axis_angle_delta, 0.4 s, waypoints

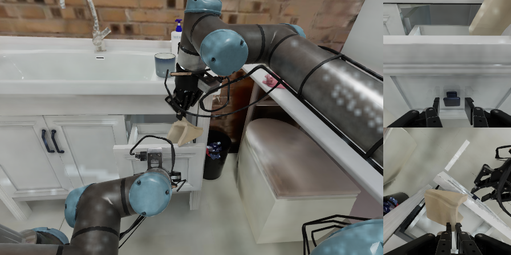R 436 -41 563, 17 13 -98, -61 79 0, 8. L 365 33 374, 75 0 -67, 0 -100 0, 44. Camera -102 -5 897, 81 -11 -58, -10 -99 5

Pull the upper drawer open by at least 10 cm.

right position: 0.0 0.0 0.0; gripper: 0.0
left position: 0.0 0.0 0.0; gripper: 4.4
